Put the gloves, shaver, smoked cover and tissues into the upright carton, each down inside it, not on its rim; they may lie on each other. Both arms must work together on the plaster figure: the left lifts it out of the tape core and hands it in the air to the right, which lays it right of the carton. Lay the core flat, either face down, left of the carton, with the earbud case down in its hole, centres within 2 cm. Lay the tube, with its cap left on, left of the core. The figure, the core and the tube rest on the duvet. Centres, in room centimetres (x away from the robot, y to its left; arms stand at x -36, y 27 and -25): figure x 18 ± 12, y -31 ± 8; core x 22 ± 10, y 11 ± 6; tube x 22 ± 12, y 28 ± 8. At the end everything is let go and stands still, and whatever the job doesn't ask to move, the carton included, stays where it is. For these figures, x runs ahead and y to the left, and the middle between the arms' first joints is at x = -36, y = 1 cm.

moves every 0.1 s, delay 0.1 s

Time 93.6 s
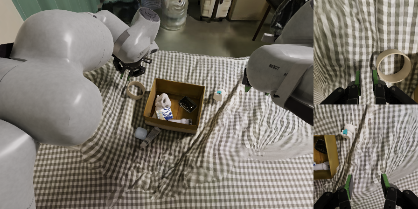C556 R582640357505598519597500478058e569533234 L462670402466593511593535487034e451558290

L523483425497512499500
L534503413496514499500
L537512410498516500500
L535513412499516501500
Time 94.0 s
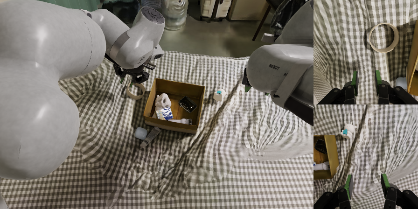C556 R582640357505598519597500478058e569533234 L471666380469594512591533474034e450547277

L533510415500515501500
L533508418501514501500
L533506420502513501500
L533506421502513501500
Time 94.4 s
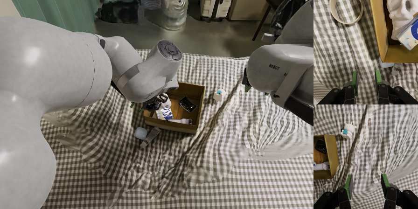C556 R582640357505598519597500478058e569533234 L482671354469594514585534459034e450540264

L534505421502513500500
L524522438502514500500
L514538455502515500500
L501548480501512499500
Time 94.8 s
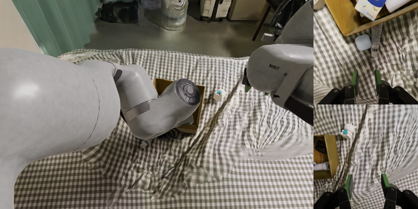C556 R582640357505598519597500478058e569533234 L490677332470593520576536446034e451537256

L495551498500509499500
L497537509499504499500
L501524513
L505512513
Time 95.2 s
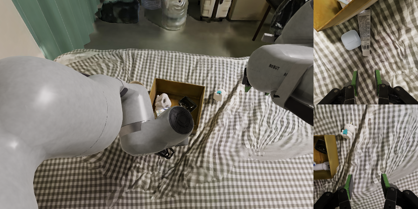C556 R582640357505598519597500478058e569533234 L487689328472594521572535440034e452539260

L507504514
L508501514
L507501513
L506502511
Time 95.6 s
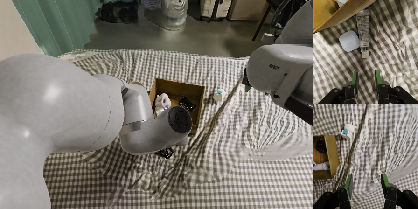C556 R582640357505598519597500478058e569533234 L488689330472594521572535440034e453540262

L504504507
L503504503
L502503500
L502501498
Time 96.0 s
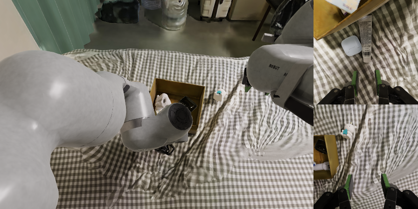C556 R582640357505598519597500478058e569533234 L488690332473594521572535440034e453540263

L501499498
L500497499
L499497500
L498497500
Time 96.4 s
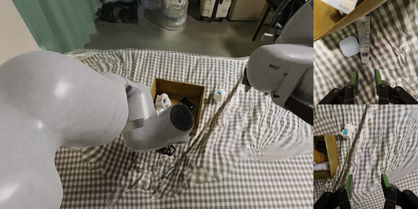C556 R582640357505598519597500478058e569533234 L489690332473594521572535441034e454541264

L498497500
L498497499
L499497499
L499497499
L494511502
L490524505
L488534507501500499500
L488544506
L491543503
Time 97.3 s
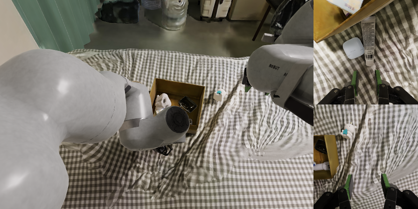C556 R582640357505598519597500478058e569533234 L485695335473593524572537441034e455543267

L495537503
L499531505
L501527506
L502520505
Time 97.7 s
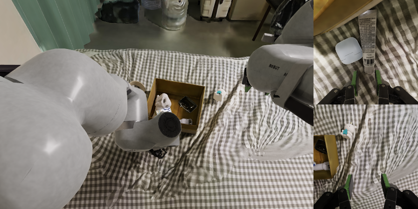C556 R582640357505598519597500478058e569533234 L483703335473593523572536441034e457546274

L503515503
L503511502
L503508501
L503508501499500500466
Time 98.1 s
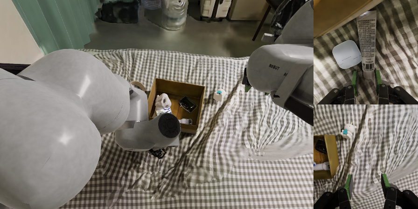C556 R582640357505598519597500478058e569533234 L483705336473593523572536441034e458548276

L502507500499500500466
L501506500499500500468
L501504500500500500481
L500504500500500500481
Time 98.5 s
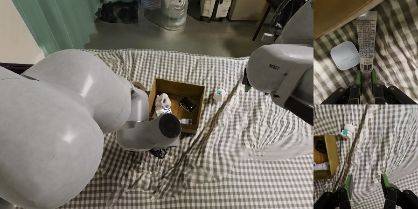C556 R582639357505598519597500478058e569533234 L483706336473593523572536440020e458549276

L500504500499500500481
L500504500
L500504500
L500504500
L500504500
L499501494
L497498487
L496495480
L494492473
L493483470
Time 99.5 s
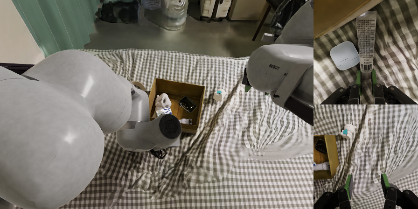C556 R582639357505598519597500478058e569533234 L484706335473593523572535440020e458548275

L491473470
L490452476
L492433481
L491427485
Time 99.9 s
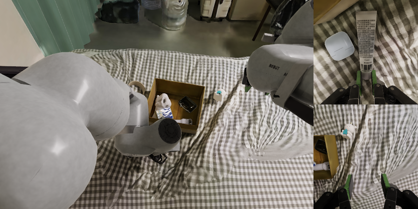C556 R582639357505598519597500478058e569533234 L484701330474594522573534441020e456544269

L489429486
L487448485
L486468485
L487483485
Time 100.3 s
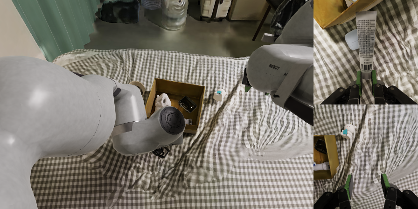C556 R582639357505598519597500478058e569533234 L484685330474593524573536441020e450538258

L489491487
L490493489
L491492490
L492491492
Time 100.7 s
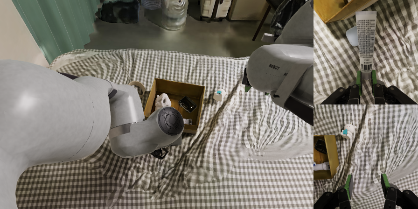C556 R582639357505598519597500478058e569533234 L483685328473594522573535441020e449537255

L494491494
L496492497
L499496498
L500499500
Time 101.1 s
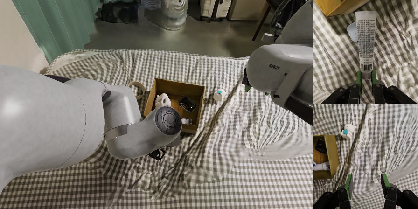C556 R582639357505598519597500478058e569533234 L481683326473594522572535440020e448536253

L501502501
L502503501
L502503501
L502503501
L502503501
L502503501
L502503501
L502503501
L502503501
L502502502
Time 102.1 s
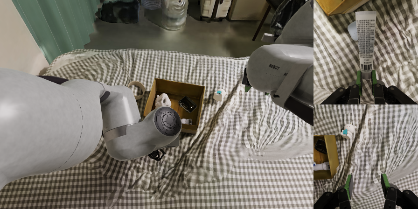C556 R582639357505598519597500478058e569533234 L480683326473594522572535440020e447536252

L502501502
L502500502
L502500502
hold
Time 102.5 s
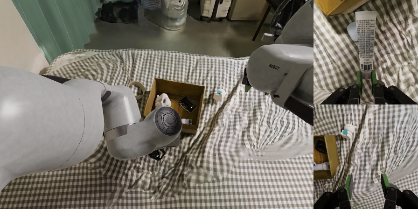C556 R582639357505598519597500478058e569533234 L481683327473594522572535440020e448536252

hold
hold
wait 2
L489487501500497498490
L479475502499494496490
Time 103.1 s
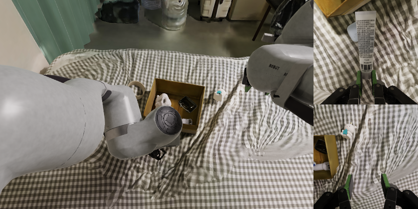C556 R582639357505598519597500478058e569533234 L481683327473594522573534441020e447535252

L461455506498490494490
L445437510498488493490
L431435518498484491490
L425441523498482490490
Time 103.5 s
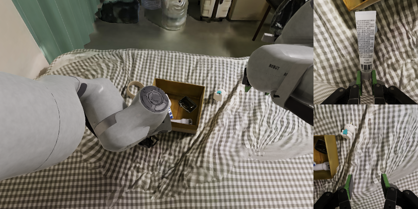C556 R582639357505598519597500478058e569533234 L471672332477596514582526449020e442534245

L425461533497481489490
L429480542496480488490
L433493552495480489490
L435501559494479489490
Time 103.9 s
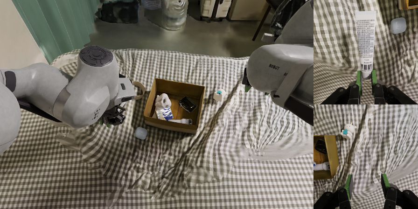C556 R582639357505598519597500478058e569533234 L449661342489599507594513467020e435533241

L438507563494480490490
L439511565493480491490
L450524554494486495490
L460535543495491497490
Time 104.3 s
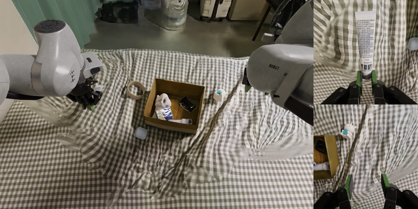C556 R582639357505598519597500478058e569533234 L431662359500600501599500487020e436536255

L475538527497496500490
L485534516
L490526510
L493520506
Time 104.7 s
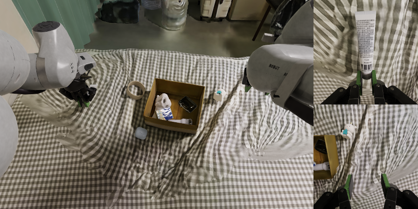C556 R582639357505598519597500478058e569533234 L427675365500600498600499490020e438541269

L493511504
L494505503
L494501502
L494500502
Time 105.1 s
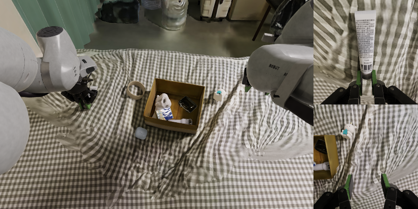C556 R582639357505598519597500478058e569533234 L426676366500600498600500491020e438542271

L494500501501500500518
L495501501501500500518
L496501501500500500518
L498501500500500500509
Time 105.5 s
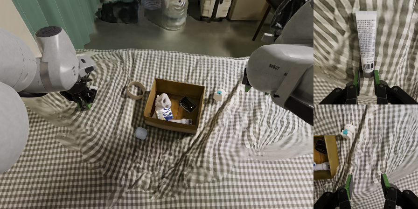C556 R582639357505598519597500478058e569533234 L425676366500600499600500490037e438542271

hold
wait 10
L502484497
L505469495
L522458486502501501526
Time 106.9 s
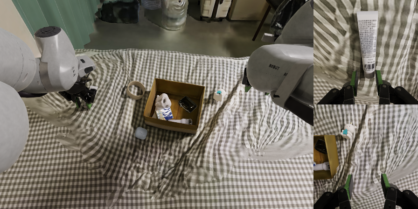C556 R582639357505598519597500478058e569533234 L425675367500600499600500490037e438541269

L539450475503502503526
L558464463505504505524
L571482454506505507511
L575498449507505508500
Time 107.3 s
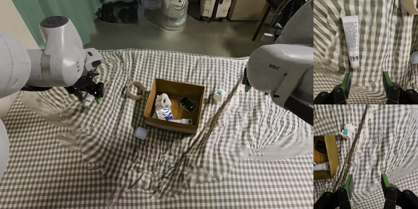C556 R582639357505598519597500478058e569533234 L440665363498600503599502486063e438538261

L575507451509505509500
L573510453509505509500
L571509456510505508500
L570508458510506508500
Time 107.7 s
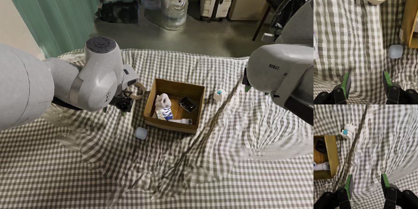C556 R582639357505598519597500478058e569533234 L465669351490599511597512480063e442535254

L569507460510506508500
L552524471510506508500
L536541484510505508500
L513552498508504506500
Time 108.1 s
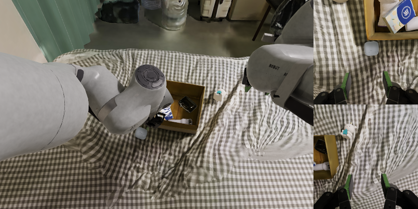C556 R582639357505598519597500478058e569533234 L484674342484596522594522475063e447536255

L499556507505502504500
L495541509503501503500
L495522510503500502500
L498506508503500502500
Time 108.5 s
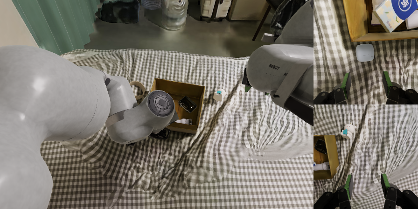C556 R582639357505598519597500478058e569533234 L484689342482595524593525473063e451540264

L500497506503500501500
L499494503503500501500
L498495502503500501500
L498496500
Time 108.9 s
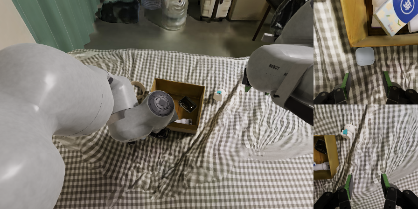C556 R582639357505598519597500478058e569533234 L484689343481595525593526473063e452541266

L499496499
L499496499
L499496499
L498497499
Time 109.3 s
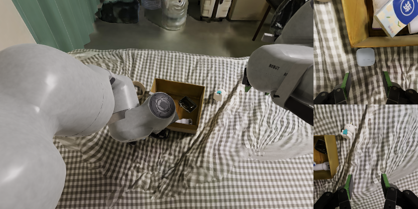C556 R582639357505598519597500478058e569533234 L485689344481594527593526474063e452541265

L497498498
L497500497
L498500497
L498500497
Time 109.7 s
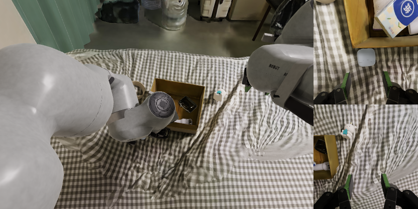C556 R582639357505598519597500478058e569533234 L484688344481594527593526474063e452541265

L499500498
hold
hold
hold
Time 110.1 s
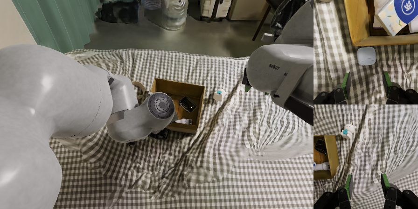C556 R582639357505598519597500478058e569533234 L484688343481594527593526474063e453541265

hold
L501511503502498506500
L501521505504497512500
L499534510503498511500
L499546516502499507500
L497548519500500503500
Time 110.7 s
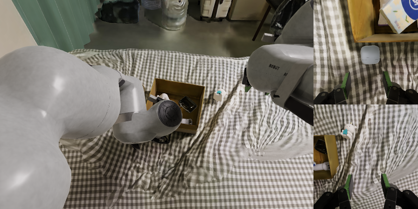C556 R582639357505598519597500478058e569533234 L482692343471591531590536477063e455543267

L495545519
L497539517
L500533516
L503525512
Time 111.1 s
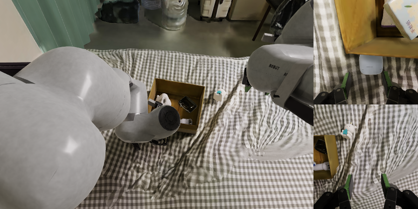C556 R582639357505598519597500478058e569533234 L479701346469590530590538478063e460548274

L505519509
L506514507
L506512506
L506511505500501499460
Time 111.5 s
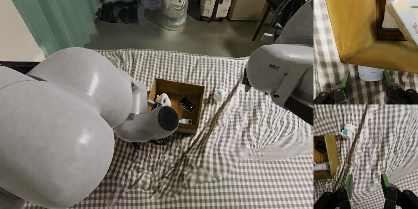C556 R582639357505598519597500478058e569533234 L479703348470590530590538477062e461550277

L504511504499501499460
L503509503499500500460
L501507502499500500460
L500507501499500500460
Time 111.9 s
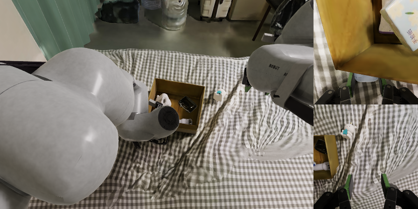C556 R582639357505598519597500478058e569533234 L480704349470591530590537477048e462551277

L500507500499500500460
L500506500
L500506500
L500506500
L500506499
L503494496
L507482492
L508462491
L507443490
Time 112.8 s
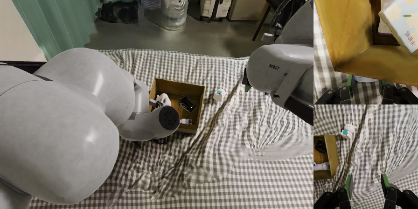C556 R582639357505598519597500478058e569533234 L482703348471591530590537477048e461549276

L502430491
L497424490
L492442486
L490462483
